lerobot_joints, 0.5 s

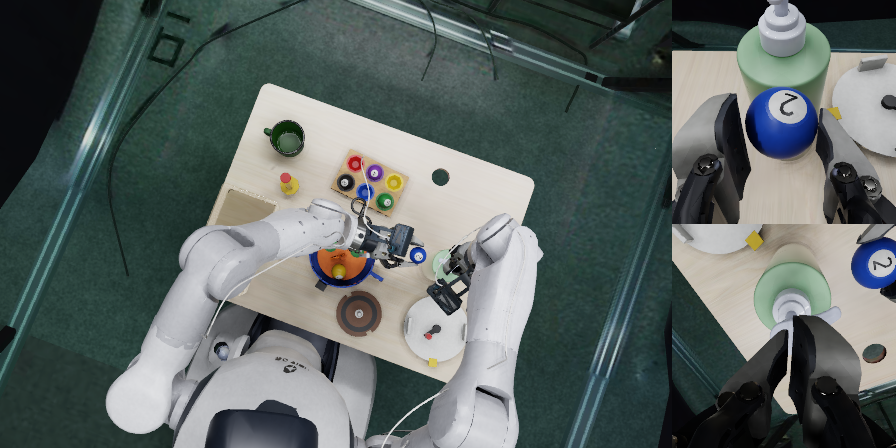R joints -127 82 92 -76 -90 -31 -79, 425 -257 288, -23 13 -96, 49 87 0, 0. L joints 163 98 -118 -77 -18 -21 44, 431 -180 204, 5 -96 -28, -100 -5 0, 40. Camera 334 -13 1535, 8 3 -100, 34 -94 0
{"right_j1.pos": -126.9, "right_j2.pos": 81.7, "right_j3.pos": 92.4, "right_j4.pos": -76.3, "right_j5.pos": -90.1, "right_j6.pos": -30.5, "right_j7.pos": -79.0, "right_grip.pos": 0, "left_j1.pos": 163.0, "left_j2.pos": 98.4, "left_j3.pos": -118.0, "left_j4.pos": -77.3, "left_j5.pos": -17.5, "left_j6.pos": -21.4, "left_j7.pos": 43.8, "left_grip.pos": 32}

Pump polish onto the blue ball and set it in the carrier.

{"right_j1.pos": -126.8, "right_j2.pos": 81.8, "right_j3.pos": 92.2, "right_j4.pos": -76.2, "right_j5.pos": -90.1, "right_j6.pos": -30.6, "right_j7.pos": -79.0, "right_grip.pos": 0, "left_j1.pos": 151.0, "left_j2.pos": 97.5, "left_j3.pos": -111.4, "left_j4.pos": -85.5, "left_j5.pos": -11.6, "left_j6.pos": -25.2, "left_j7.pos": 35.8, "left_grip.pos": 0}
